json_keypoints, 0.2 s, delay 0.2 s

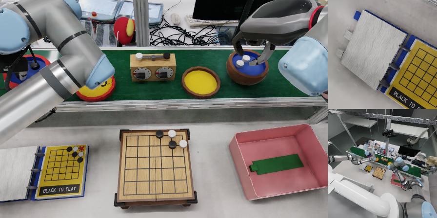R 626 -317 190, -11 23 -97, 91 41 0, 31, tips -35 107 201, -34 154 202, -24 122 123, -45 121 109, -64 116 91. L 682 389 78, 4 -15 -99, 73 68 -8, 27, tips 40 108 195, 36 150 197, 26 121 120, 47 120 105, 66 113 87. Camera 194 -24 623, 52 -8 -85, -7 -100 5
{"right": {"points": [638.6, -344.4, 306.4, 602.5, -327.2, 190.5, 648.9, -306.4, 190.3], "thumb": [-35.4, 107.1, 200.8], "index": [-33.5, 153.5, 202.2], "middle": [-24.3, 121.7, 123.2], "ring": [-45.5, 121.2, 108.8], "little": [-64.0, 115.6, 91.0]}, "left": {"points": [677.7, 406.7, 196.4, 699.4, 404.8, 76.0, 665.2, 372.7, 79.6], "thumb": [40.1, 107.9, 195.5], "index": [36.4, 150.2, 196.9], "middle": [26.2, 121.1, 119.6], "ring": [47.3, 119.7, 104.9], "little": [65.7, 113.2, 87.3]}}

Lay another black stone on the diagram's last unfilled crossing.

{"right": {"points": [638.6, -344.5, 306.5, 598.6, -329.1, 190.5, 652.9, -304.7, 190.3], "thumb": [-35.5, 107.8, 200.4], "middle": [-24.2, 121.8, 123.1]}, "left": {"points": [647.0, 330.1, 215.2, 656.3, 315.8, 96.0, 638.8, 306.4, 97.4], "index": [36.4, 150.3, 197.0], "ring": [47.3, 119.6, 105.0], "little": [65.7, 113.3, 87.2]}}
